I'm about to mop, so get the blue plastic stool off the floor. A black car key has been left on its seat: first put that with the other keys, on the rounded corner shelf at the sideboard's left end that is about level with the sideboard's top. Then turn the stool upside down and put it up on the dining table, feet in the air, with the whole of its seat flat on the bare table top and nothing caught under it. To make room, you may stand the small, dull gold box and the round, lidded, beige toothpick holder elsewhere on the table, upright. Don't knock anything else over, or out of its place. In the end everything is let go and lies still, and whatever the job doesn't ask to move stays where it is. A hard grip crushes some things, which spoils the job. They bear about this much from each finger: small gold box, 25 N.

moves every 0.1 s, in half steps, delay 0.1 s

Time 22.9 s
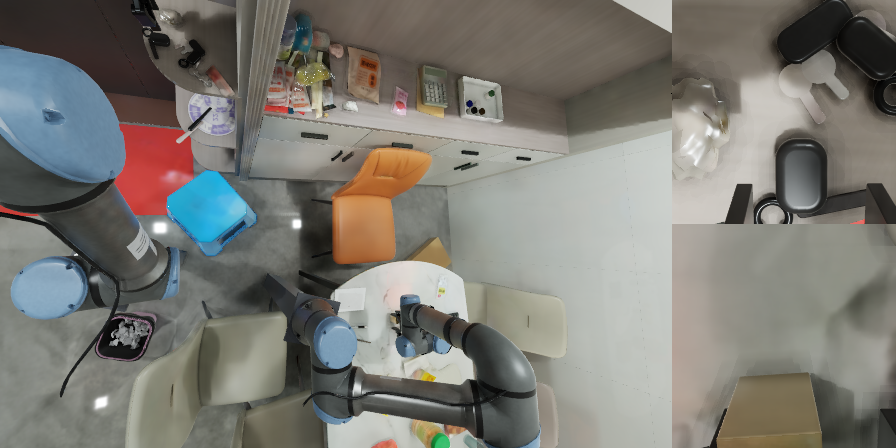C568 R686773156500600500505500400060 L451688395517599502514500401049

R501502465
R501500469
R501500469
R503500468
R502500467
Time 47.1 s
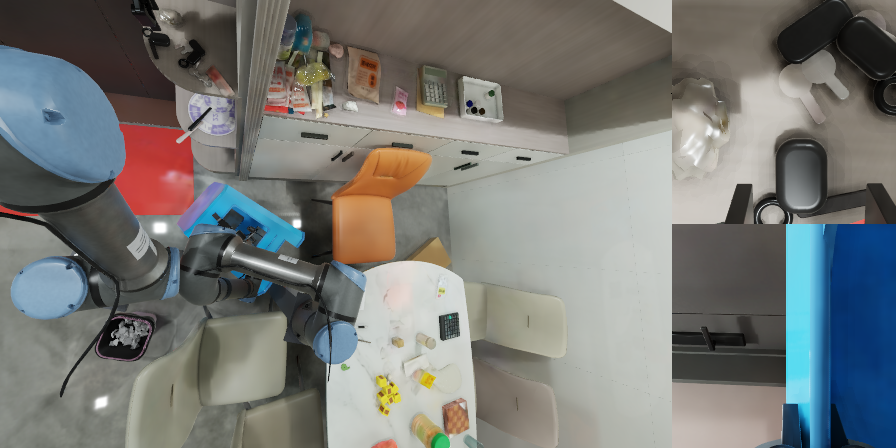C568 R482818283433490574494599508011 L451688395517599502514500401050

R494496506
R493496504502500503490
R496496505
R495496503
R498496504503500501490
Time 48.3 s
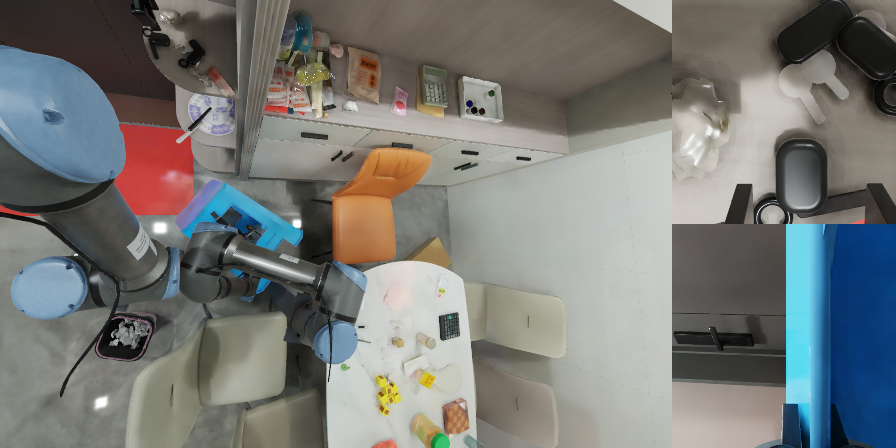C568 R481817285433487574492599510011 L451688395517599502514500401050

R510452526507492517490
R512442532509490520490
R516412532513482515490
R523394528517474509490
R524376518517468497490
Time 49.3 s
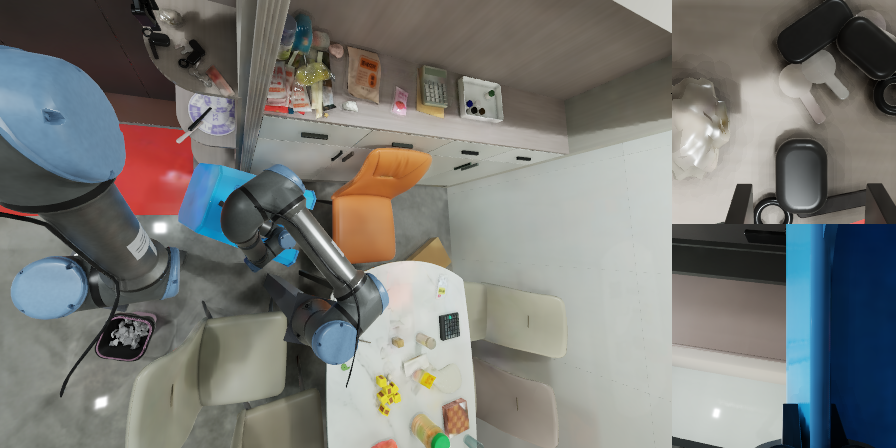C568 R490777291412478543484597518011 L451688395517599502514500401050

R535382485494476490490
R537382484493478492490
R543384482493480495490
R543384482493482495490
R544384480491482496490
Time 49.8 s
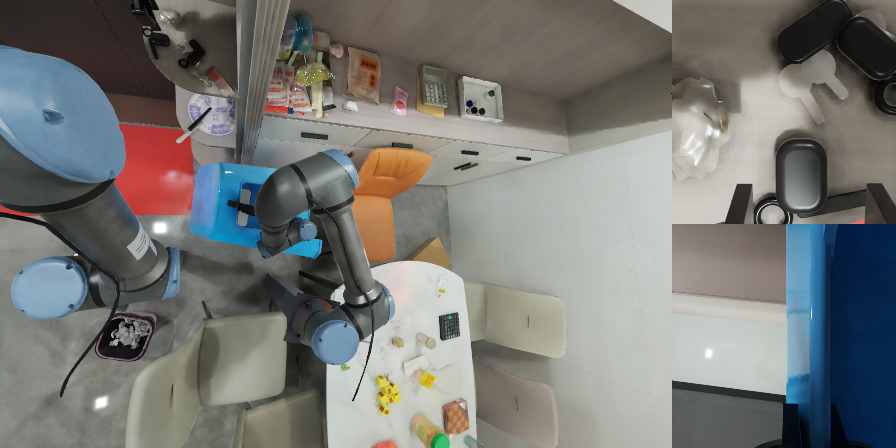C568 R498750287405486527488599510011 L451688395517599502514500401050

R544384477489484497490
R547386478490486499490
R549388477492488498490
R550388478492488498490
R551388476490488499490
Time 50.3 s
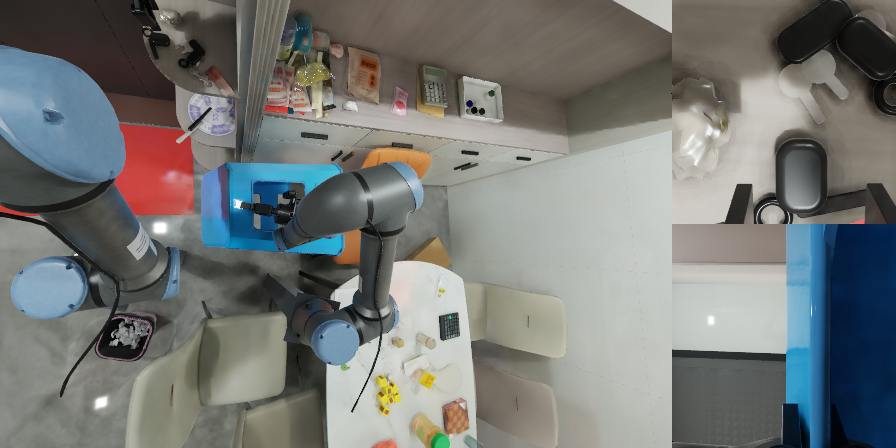C568 R509725282402489516490599502011 L451688395517599502514500401050

R552388477490490499490
R552390477492492498490
R554388481492492498490
R554390481492492498490
R553390483491494496490
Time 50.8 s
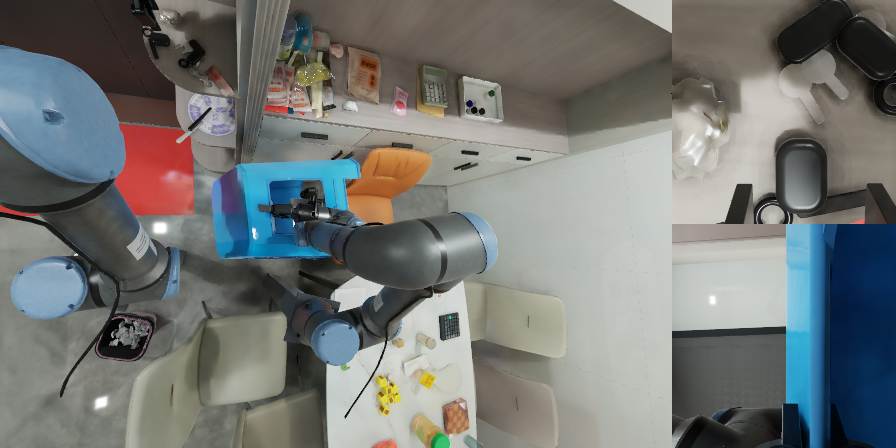C568 R521699277401492509491599494011 L451688395517599502514500401050

R554390485493496495490
R555388491494498494490
R557388495494500494490
R556390498495502491490
R556390498495502491490
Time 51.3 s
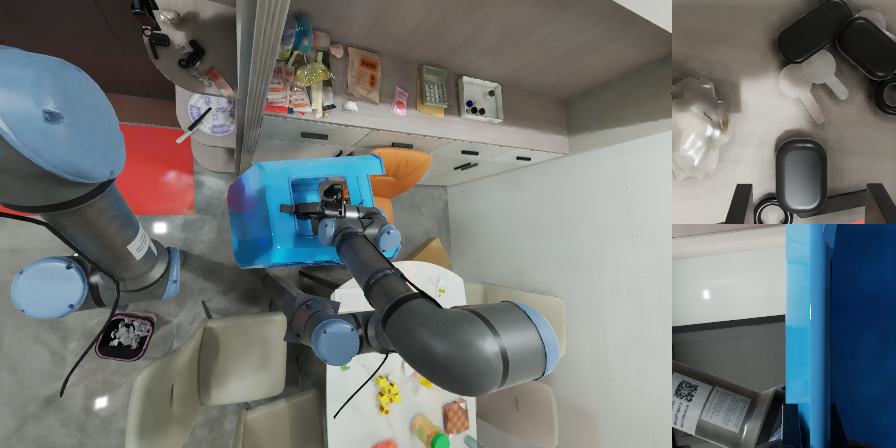C568 R533675274400497507496599488011 L451688395517599502514500401050

R554388501498502492490
R554388501498504492490
R555388503499504491490
R557388502498504489490
R556388500498504489490
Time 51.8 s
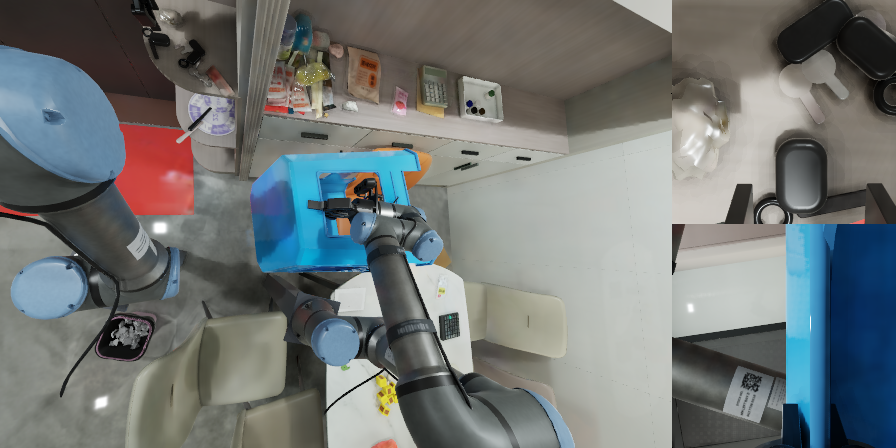C568 R546650274401504509503599486011 L451688395517599502514500401050

R556388500498506489490
R557390499500504488490
R560390500502504487490
R564394500503502485490
R567396501503502485490
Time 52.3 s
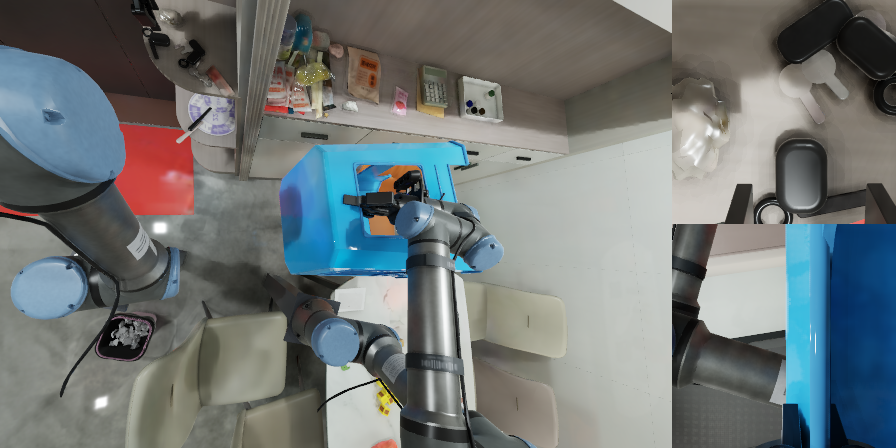C568 R559625274402514512512598485011 L451688395517599502514500401050

R544434500501500490490
R518470499
hold
hold
hold
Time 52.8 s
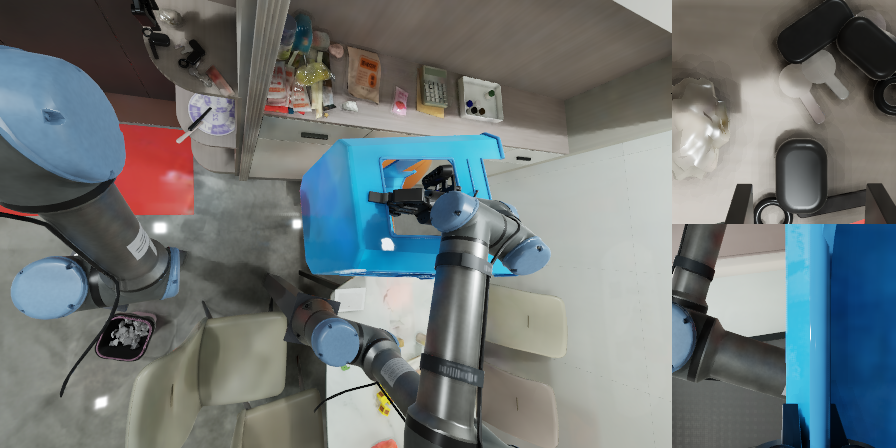C568 R566614274403519513517598486011 L451688395517599502514500401050

R509502504
R537508513502502496490
R584518526504504491490
R635530531505506485490
R682542527503504482490
R725558509505504481490
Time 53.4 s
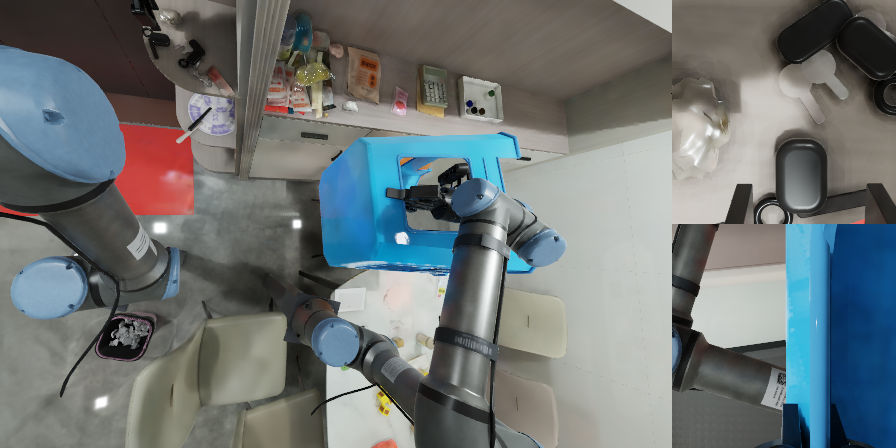C568 R583618278404525515523597488011 L451688395517599502514500401050

R759574480503502482490
R786590439504502484490
R687560448501500490490
R690570416502500492490
R709586373503498494490
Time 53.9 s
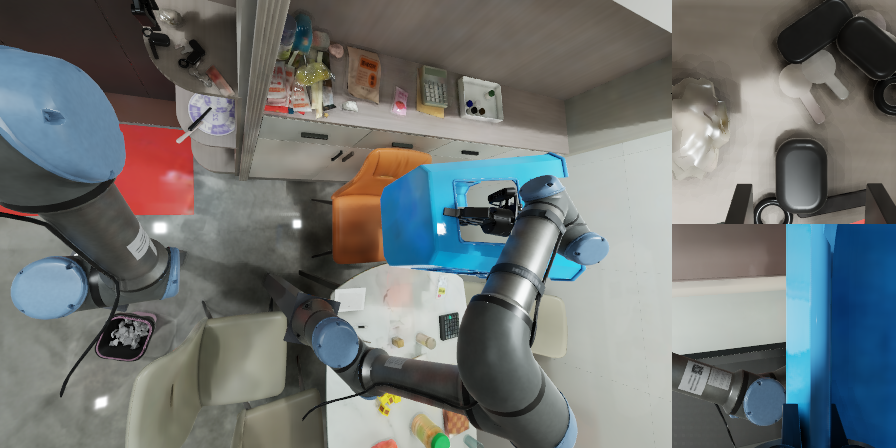C568 R635634271408536517534593490011 L451688395517599502514500401050

R689578384504498495490
R668580359503496498486
R667592321504496500487
R649584338503498498488
R616582329504498502486
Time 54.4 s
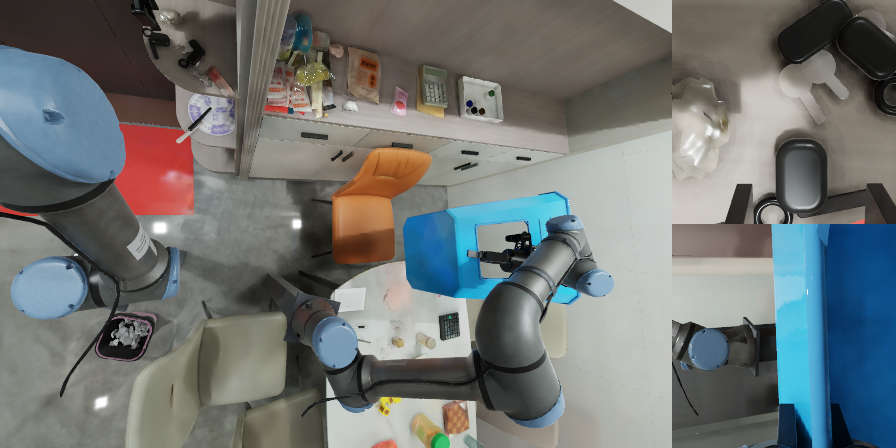C568 R678654238409538517538592494013 L451688395517599502514500401050

R603586309506496503487
R591578330508498502487
R560566348506498503490
R545562354506498506490
R551572328506496503490
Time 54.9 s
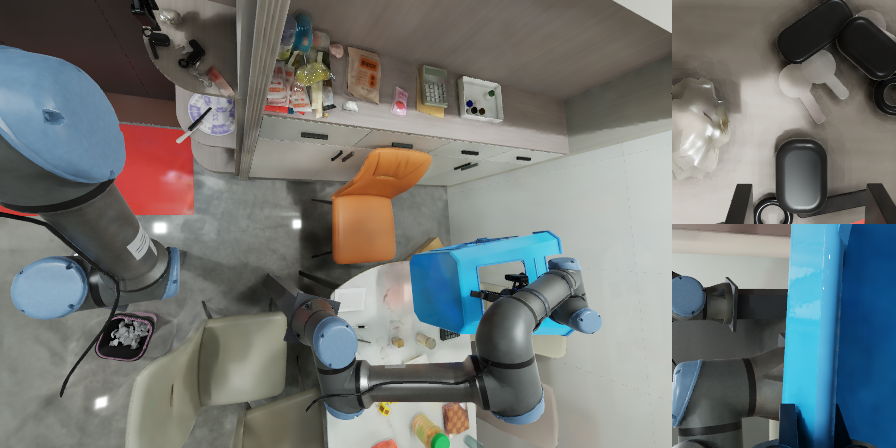C568 R697670202408535517536593499013 L451688395517599502514500401050

R523544392
R508518454
R500504488
hold
hold
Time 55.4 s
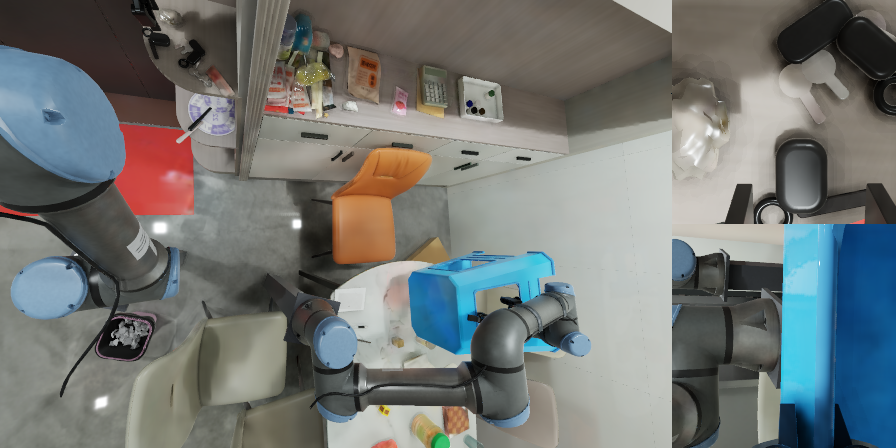C568 R702678184407534516535594501013 L451688395517599502514500401050

hold
hold
hold
R507510500501500495490
R514520501501500490490
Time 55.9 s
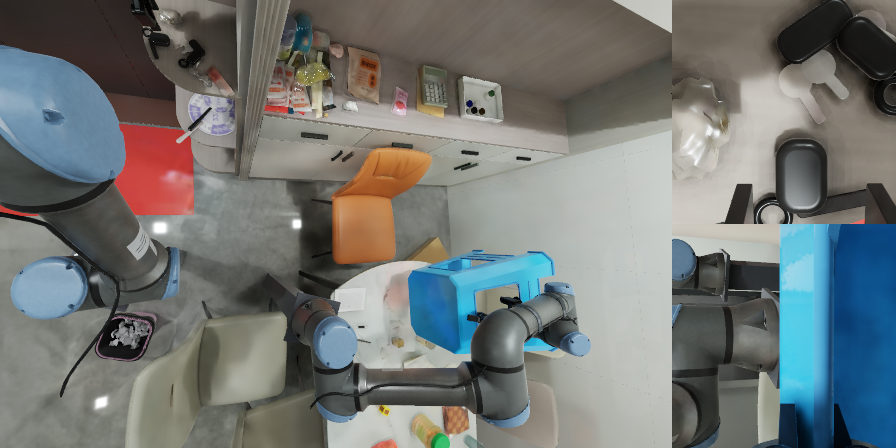C568 R702678184407534516535594502013 L451688395517599502514500401050

R521528500503502485490
R521526500502502483490
R516520500501502486490
R515520503501500486490
R514522501501500486490
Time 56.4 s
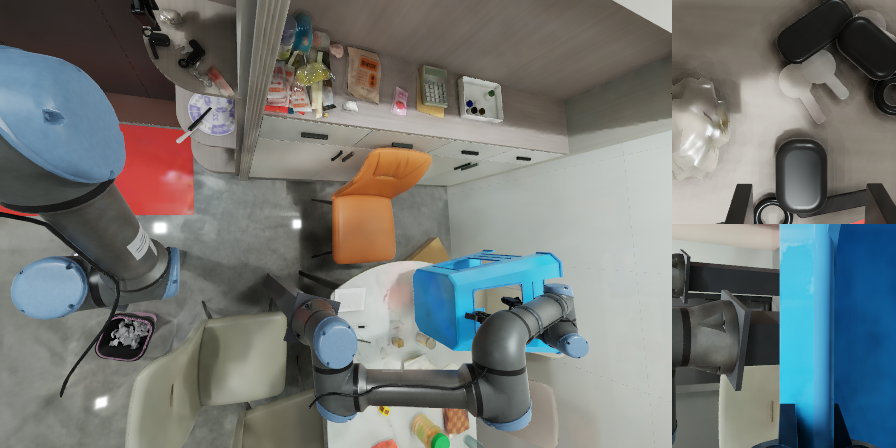C568 R706684184412544517545589502013 L451688395517599502514500401050

R517528502502500483490
R517528502500500484490
R514522501499500487490
R512522500501500486490
R510526501502500483490
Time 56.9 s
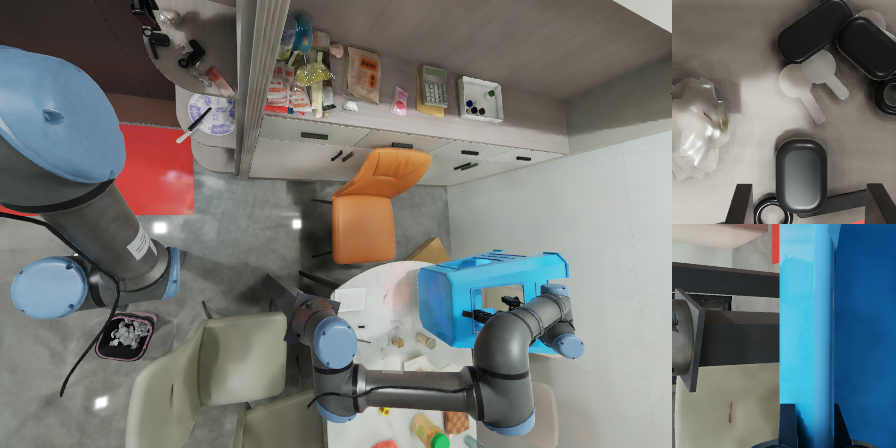C568 R709689184417553518554584503013 L451688395517599502514500401050

R510530501501500481490
R512530500501500481490
R507520500500500488490
R504522502501500486490
R501524502500500484490
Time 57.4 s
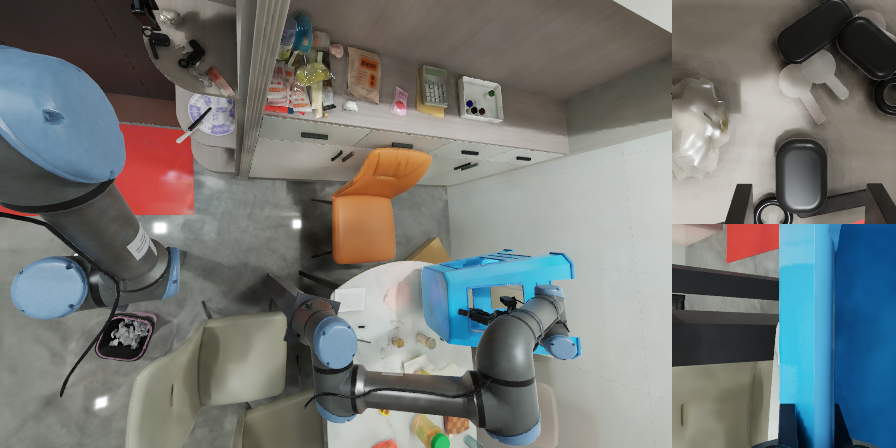C568 R711696184424563518565576503014 L451688395517599502514500401050

R500532500501500478490
R500528500501500481490
R490522499502500487485
R481518499500500493483
R475518501500500496482
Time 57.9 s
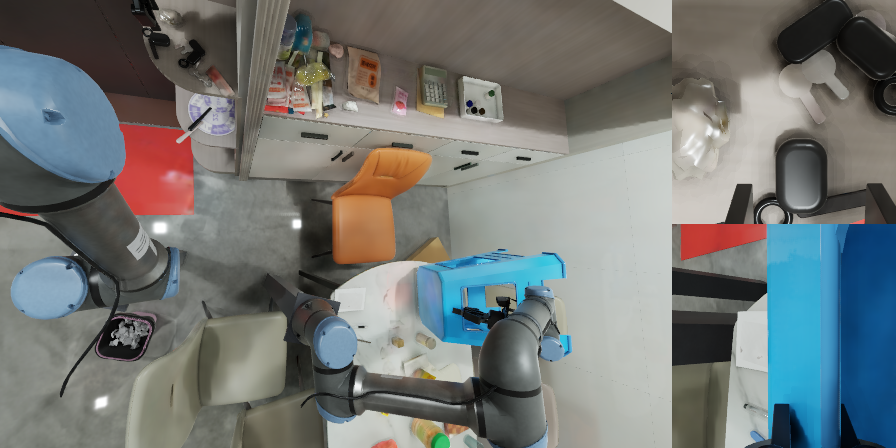C568 R710702184433572519573568504018 L451688395517599502514500401050

R484512500500500496481
R481510499500500496490
R477512497500500496490
R468514497499500494490
R471514498499500494490
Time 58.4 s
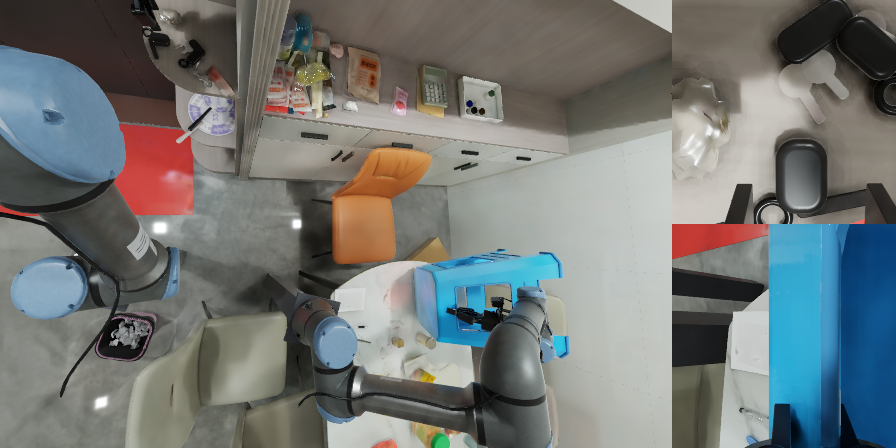C568 R704704184435574519576565504018 L451688395517599502514500401050

R471516498500500493490
R471516498501500495490
R471516498501500495490
R478514499
R480514498500500493490
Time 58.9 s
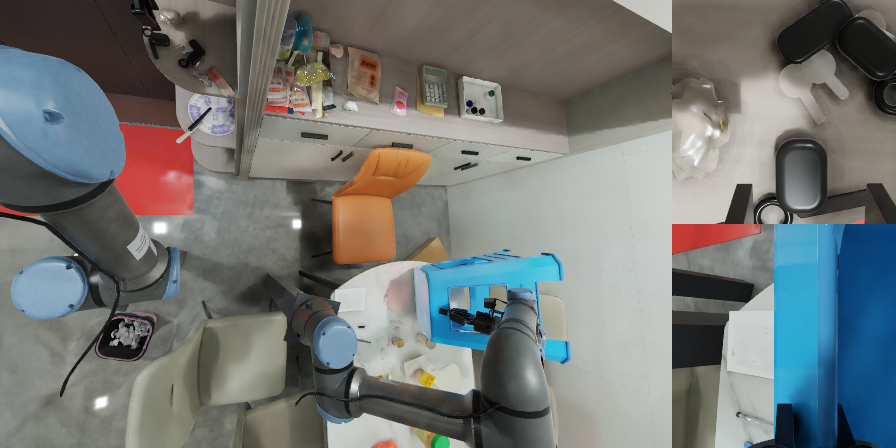C568 R698706184438576519578562504016 L451688395517599502514500401050

R478516499498500489490
R474520499499500487490
R474520499499498487490
R474520499500498488490
R474518499500500488490
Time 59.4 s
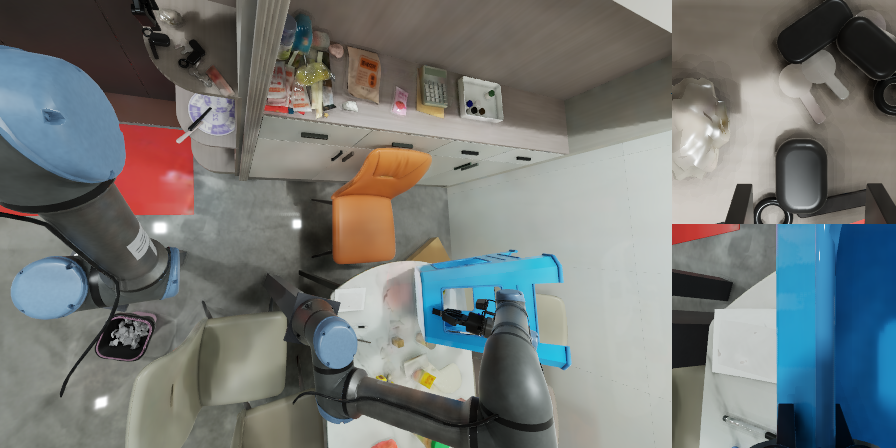C568 R692710183445581519583556504014 L451688395517599502514500401050

R474518499500500488490
R481514499501500490490
R481514499501500490490
R481516499501500490490
R474518499500500488490
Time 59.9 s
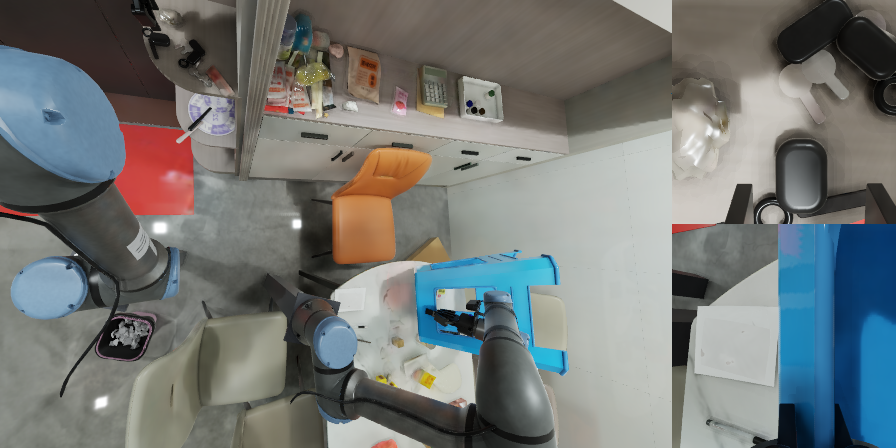C568 R686713183451585519587549505014 L451688395517599502514500401050

R477520500499500487490
R475520501501500486490
R477520500501500486490
R478516499500500488490
R484520500501500486490
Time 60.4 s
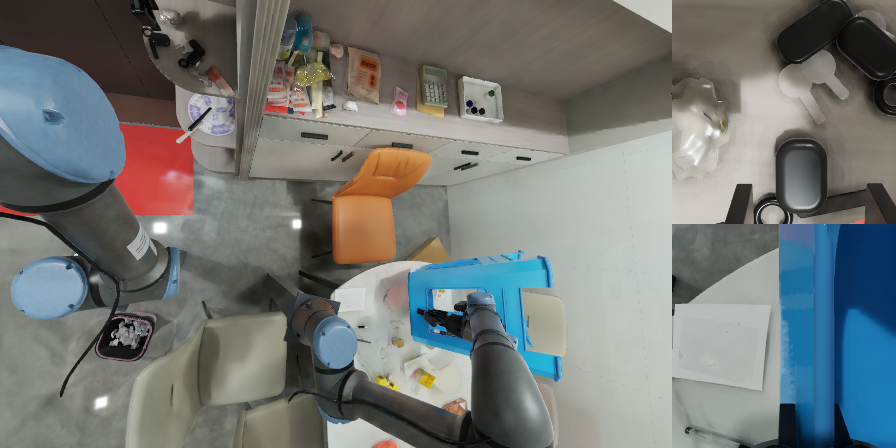C568 R680717182460590520592540505013 L451688395517599502514500401050

R487524501501500486490
R488528500502500483490
R488528500500500484490
R487530498501500481490
R491522501501500486490
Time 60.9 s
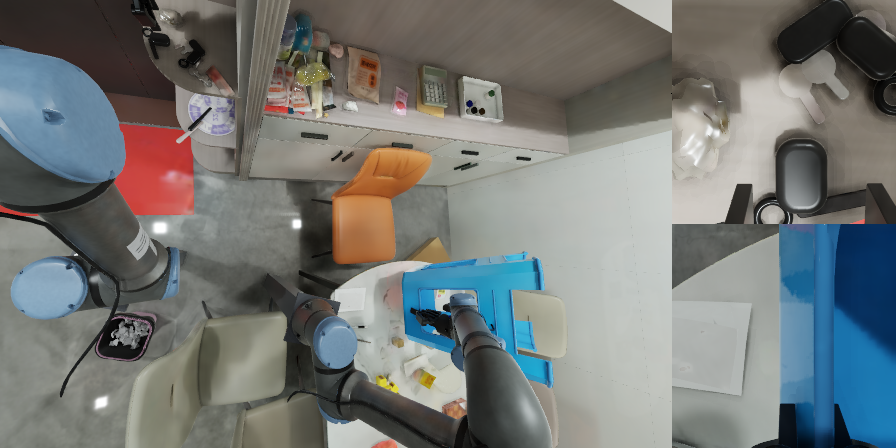C568 R676723182471594520596529505013 L451688395517599502514500401050

R497522502502500487490
R504524502501500486490
R504534502500500484490
R503536501500500484490
R503536501500500484490
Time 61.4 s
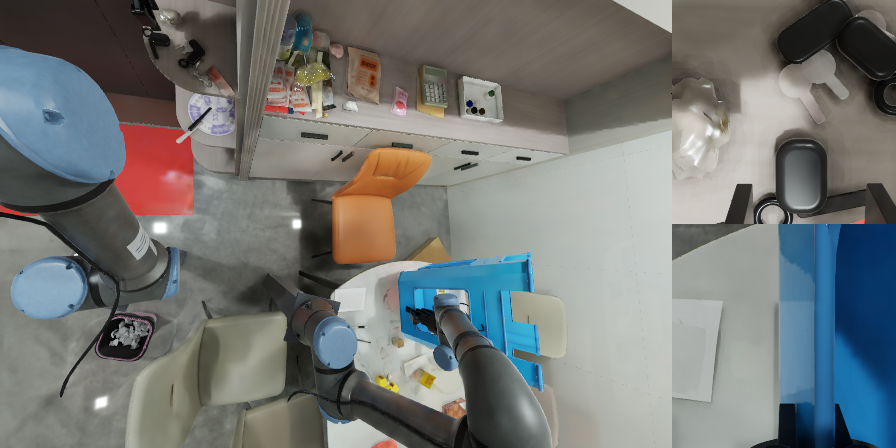C568 R676729182482596521598517506013 L451688395517599502514500401050

R502526499502500487490
R503526501500500488490
R503528501502500487490
R503534501501500486490
R502534499501500486490
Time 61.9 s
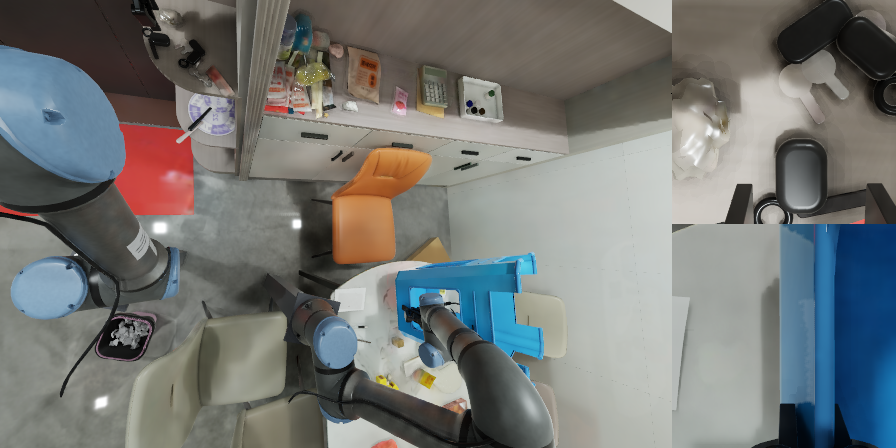C568 R676736182492597521600507506013 L451688395517599502514500401050

R503534501501500486490
R501534502501500486490
R503532501501500486490
R502532499501502486490
R502534499501502486490
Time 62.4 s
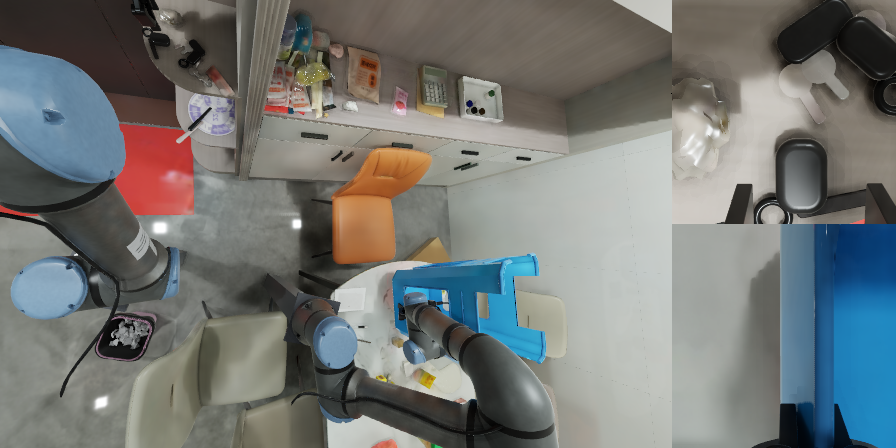C568 R676743182503597522600495506013 L451688395517599502514500401050

R501534502501500486490
R501534502499500487490
R503530501500500488490
R503526501500500488490
R503524501501500490490
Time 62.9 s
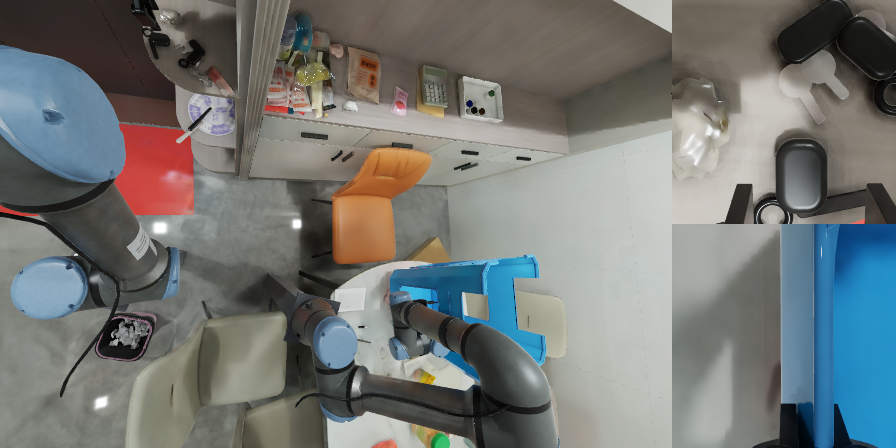C568 R677750182514597522599485505013 L451688395517599502514500401050

R500522500499500491490
R503520501500500493490
R500518500500500493490
R501516502500500493490
R500514500500500493490
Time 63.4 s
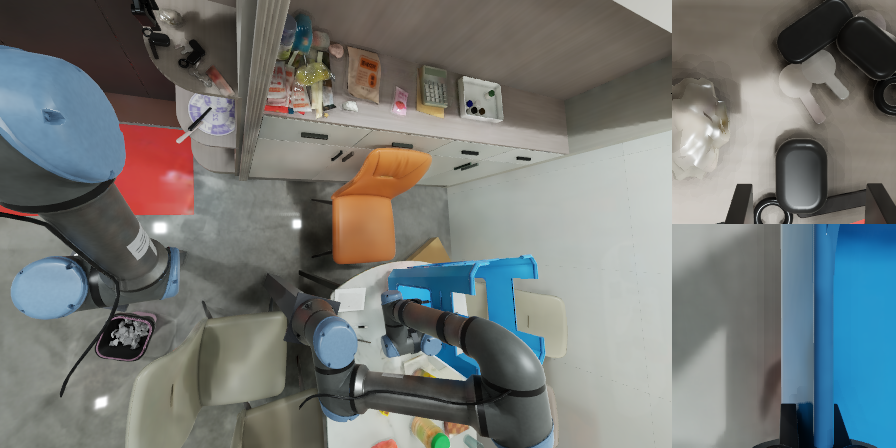C568 R677755182520595523598479505012 L451688395517599502514500401050

R503514501
R502512499500500496490
R503512501500500496490
R503510501
R501508502501500495490
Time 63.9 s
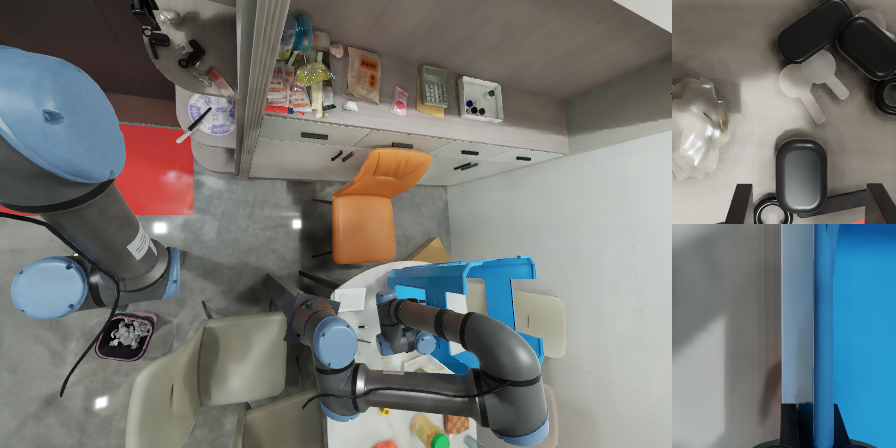C568 R677758182523595523597475505012 L451688395517599502514500401050

R500508500
R500506500
R503506501
R503506501501500497490
R503506501
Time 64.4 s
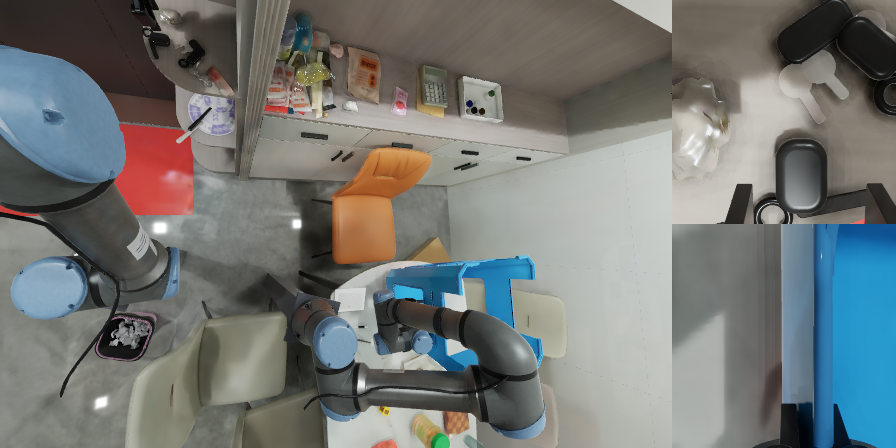C568 R677759182525594523596473505012 L451688395517599502514500401050

R502506499500500496490
R502506499
R502506499
R501506502501500497490
R501506502
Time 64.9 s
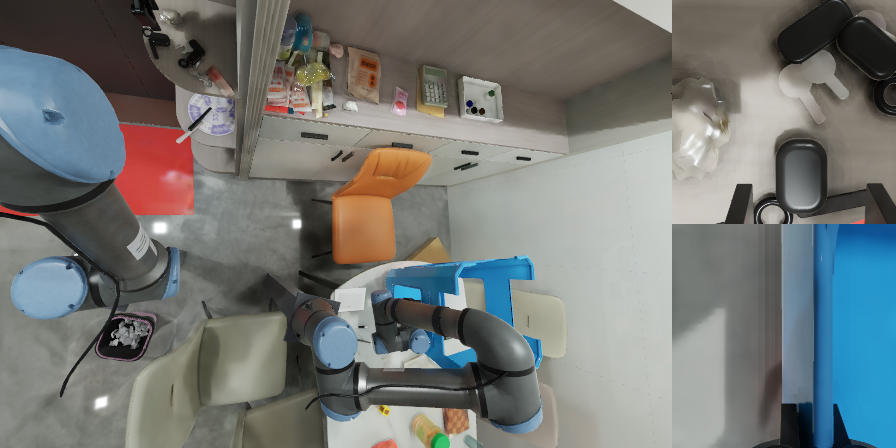C568 R677760182527594523596471505012 L451688395517599502514500401050

R501506502
R501504502501500497490
R501504502
hold
hold
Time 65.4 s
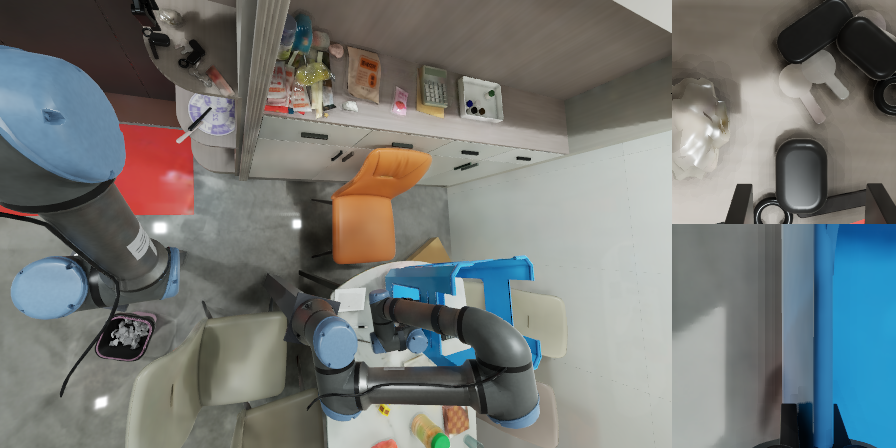C568 R677762182528593523595470505012 L451688395517599502514500401050

hold
hold
R503500501499500498540
R502500499499500498540
R502500499500500500540
R497502499501500502540
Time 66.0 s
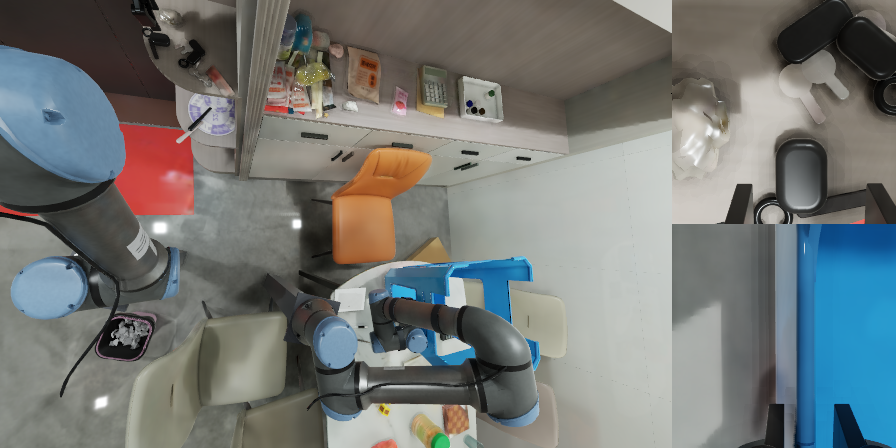C568 R677761183529593523595469505029 L451688395517599502514500401050

R468476493493502500540
R442450487485506497527
R435454487484506500514
R456478491488504503500
R468494493493502504500
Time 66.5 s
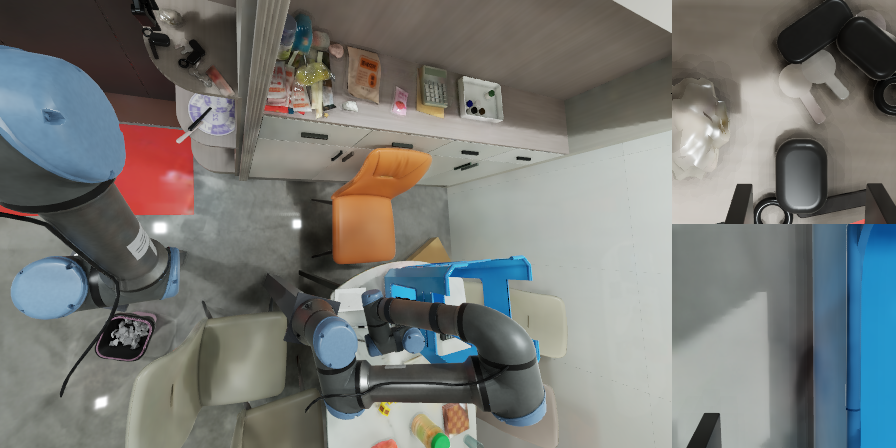C568 R668755181530594515595469505076 L451688395517599502514500401050

R469494495493502504500
R469494495493502504500
R470496496493502504500
R469494495493502504500
R469494495496502505500
